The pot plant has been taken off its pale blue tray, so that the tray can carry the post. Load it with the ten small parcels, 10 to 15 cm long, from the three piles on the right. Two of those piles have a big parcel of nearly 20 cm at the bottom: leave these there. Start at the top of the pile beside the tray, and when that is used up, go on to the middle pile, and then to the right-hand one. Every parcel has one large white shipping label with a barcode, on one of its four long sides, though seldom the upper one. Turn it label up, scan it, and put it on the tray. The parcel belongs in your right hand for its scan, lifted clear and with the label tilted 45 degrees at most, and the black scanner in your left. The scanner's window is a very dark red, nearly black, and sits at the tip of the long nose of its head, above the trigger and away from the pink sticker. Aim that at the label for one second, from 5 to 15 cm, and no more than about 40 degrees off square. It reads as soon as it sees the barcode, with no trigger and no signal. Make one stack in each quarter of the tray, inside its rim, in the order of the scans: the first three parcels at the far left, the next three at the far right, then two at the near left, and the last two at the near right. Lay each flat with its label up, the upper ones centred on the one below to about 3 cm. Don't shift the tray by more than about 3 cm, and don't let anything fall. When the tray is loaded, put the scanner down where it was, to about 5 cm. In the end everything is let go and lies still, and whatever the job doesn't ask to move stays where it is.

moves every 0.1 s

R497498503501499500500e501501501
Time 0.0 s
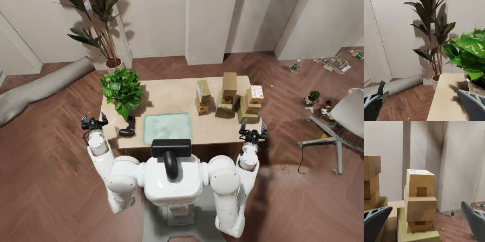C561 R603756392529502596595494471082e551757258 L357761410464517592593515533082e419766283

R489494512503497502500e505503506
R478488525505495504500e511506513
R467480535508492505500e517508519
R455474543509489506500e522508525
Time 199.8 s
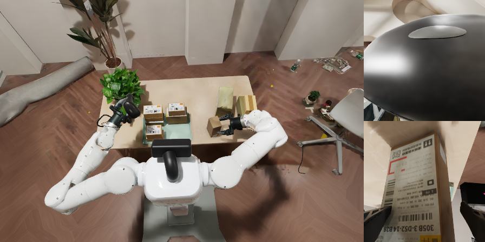C561 R554790401419557511486500401075e594697343 L423730411545493589554582479050e374719278

R499502499500499500460
R500501499500500500460
R500500500500500500460
R500500500500500500462
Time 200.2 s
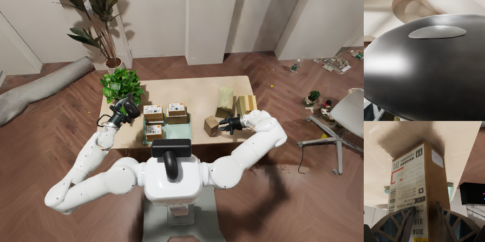C561 R553790401418557511486500401013e594698343 L423730411545493589554582479050e374719278

R500500499500500500478
hold
hold
hold
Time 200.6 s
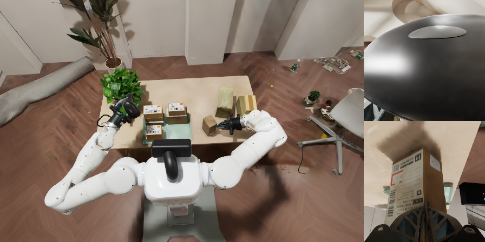C561 R553790401418557511487500401000e594697343 L423730411545493589554582479050e374719278

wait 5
R503498500
R506496499
R516489498500500500540
R524484498500500500540
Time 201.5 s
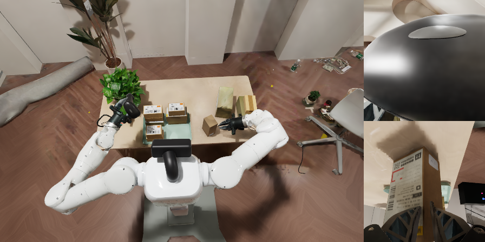C561 R557788400418557510487500401020e595697341 L423730411545493589554582479050e374719278

R531479498500501500540
R533477497500501500540
R527481499501501500539
R519487501501501499523
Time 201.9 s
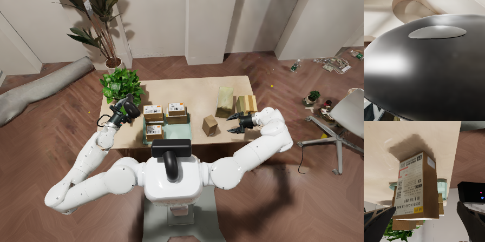C561 R568780398418557511487500401076e598695337 L423730411545493589554582479050e374719278

R509493501501500500508
R503497501
hold
hold
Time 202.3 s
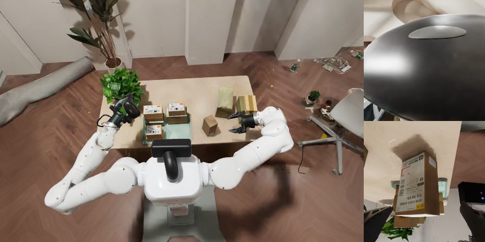C561 R570779399418557511487500401081e598695336 L423730411545493589554582479050e374719278

hold
R496498500501498497500
R492496501502495495500
R484489505506491490500
R478487506508487485500
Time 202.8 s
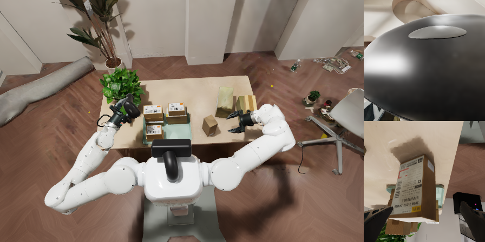C561 R567779398423564508494504400081e598691336 L423730411545493589554582479050e374719278

R470480510511483481500
R467479511512481478500
R465479512512481476500
R467482512512482474500
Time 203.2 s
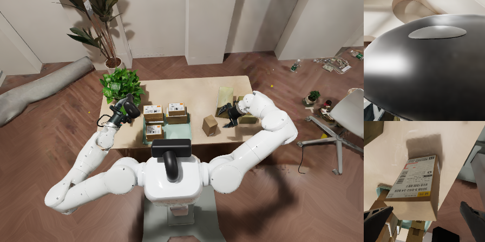C561 R555773402450586503525518405081e591673338 L423730411545493589554582479050e374719278

R470485510511485477500e476465506
R474487508509488480500e476471506
R481491505506492486500
R486493504505494490500
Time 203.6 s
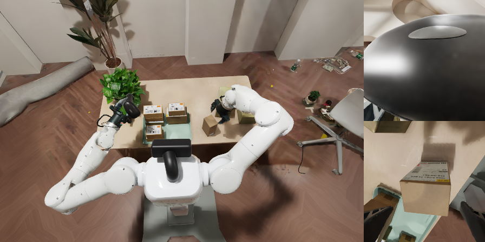C561 R546769405471595507542520411081e583663340 L423730411545493589554582479050e374719278

R494497502503497495500
R497498501
hold
hold
R502506502499500500500
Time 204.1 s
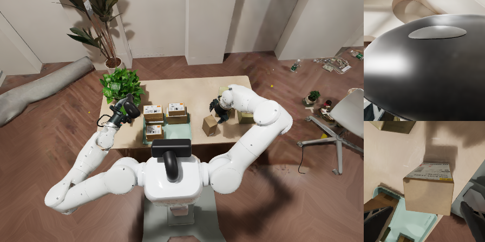C561 R545769405474596509545520413081e581661340 L423730411545493589554582479050e374719278

R504512502498501501500
R504516501
R503515500498501501500
R501514499
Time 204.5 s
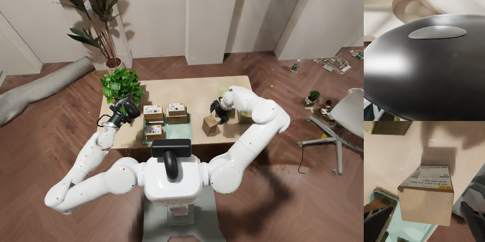C561 R546774406473596507544519412081e581664343 L423730411545493589554582479050e374719278

R500513499
R498513499
R498514499
R497510501
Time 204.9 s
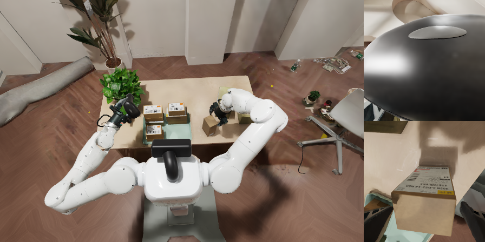C561 R546779406473596507543518412081e581666345 L423730411545493589554582479050e374719278

R497506504
R496502507
R496502506
R497503504
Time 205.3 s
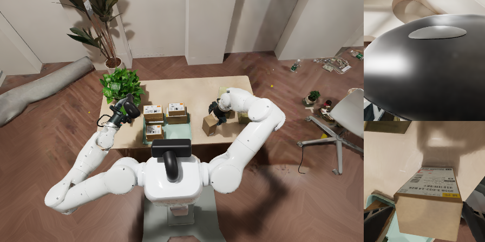C561 R545780408474596507543518412081e579667347 L423730411545493589554582479050e374719278

R497505502498499500500
R497508501497499499500
R497510500497500499500
R497510498496499498500
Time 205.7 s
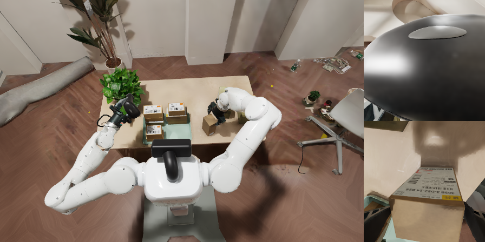C561 R544783409475597503545515412081e577669350 L423730411545493589554582479050e374719278

R499510497494499497500
R498506499496499498500
R499503500
hold
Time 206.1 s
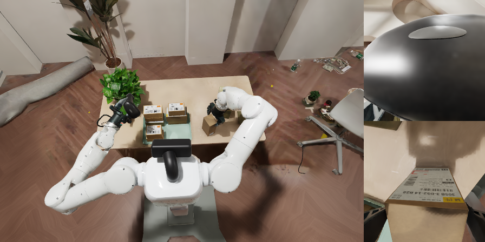C561 R543784408477597499546510412081e574671353 L423730411545493589554582479050e374719278

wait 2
R499503498499500500500
R499505498497499499500
R499510496495499497500
R499514496494498496500
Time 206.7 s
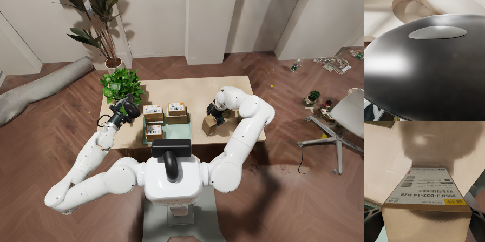C561 R543787407480598494547504412081e572672355 L423730411545493589554582479050e374719278

R499513496494498497500
R499510497496499498500
R500505498498500499460
R500502499499500500460
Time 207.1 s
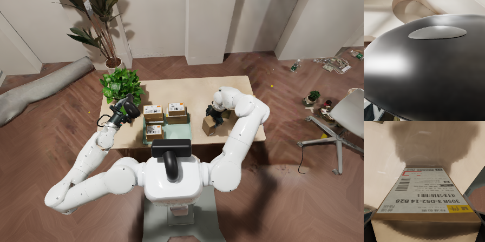C561 R543790406482598489548499412075e570675358 L423730411545493589554582479050e374719278

R501501499499500500460
R501501499500500499460
R501501499500500499460
R501501499500500500460
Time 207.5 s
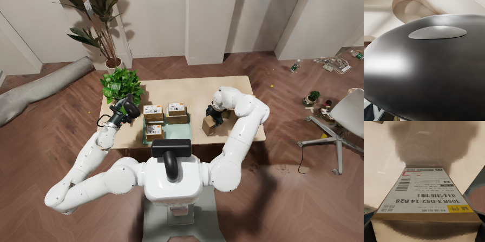C561 R543790406482598489548499412073e570675358 L423730411545493589554582479050e374719278

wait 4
R501498499
R501494499
R504489498500506499490
R507484499501511499490
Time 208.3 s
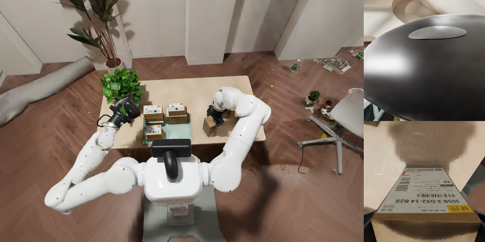C561 R544788405482598490543498410073e571673356 L423730411545493589554582479050e374719278

R511482498502518499490
R514483496503523499490
R516488495502526499490
R517491495501527500490
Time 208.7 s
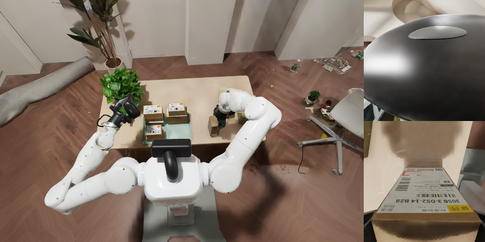C561 R550784402483598497510499401073e577669350 L423730411545493589554582479050e374719278

R513499496501522500490
R510506497501517500490
R504510498501509501490
R502512500501504501490
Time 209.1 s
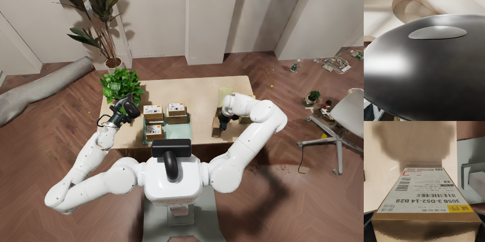C561 R554788401483599502490500400073e582669346 L423730411545493589554582479050e374719278

R499510500
R499505501
R499500503
R499500503
R499500503
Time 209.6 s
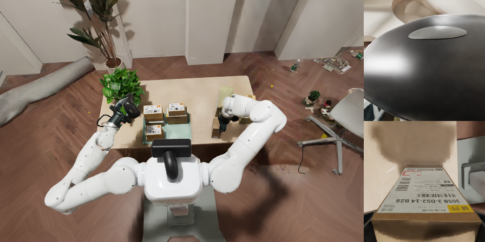C561 R554790401483599502490500401073e582671347 L423730411545493589554582479050e374719278

R499500502
R500500500
hold
hold
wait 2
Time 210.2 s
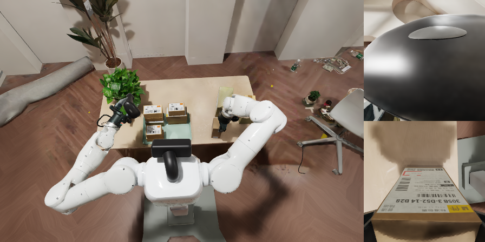C561 R554790401483598502489500401073e582671347 L423730411545493589554582479050e374719278

R499500500500500500514
R499500500500500500509
R500500500500500500508
hold
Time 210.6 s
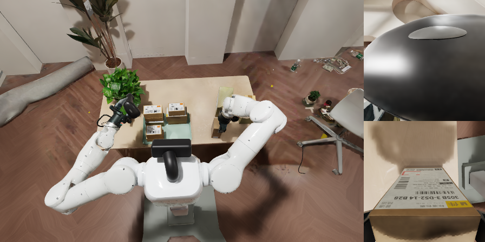C561 R554790401483598502489500401081e582671347 L423730411545493589554582479050e374719278

hold
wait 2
R500496501
R501493501
R502487501
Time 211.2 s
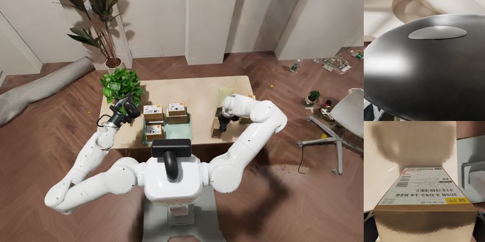C561 R555788401483598502489500401081e582670346 L423730411545493589554582479050e374719278

R503482500
R505478500501500502500
R507476500501500505500
R513478500503502514500
